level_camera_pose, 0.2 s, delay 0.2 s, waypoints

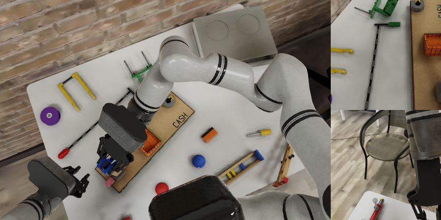R -138 754 81, -48 71 -52, -74 0 68, 29. L -225 852 65, 24 87 44, 77 11 -63, 25. Camera 990, 0 96 27, 100 0 0
R466688270452571448426500568029 L444713266524587544577511437025

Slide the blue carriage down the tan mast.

R466692270452571448427500568000 L444713266525587543577509437025
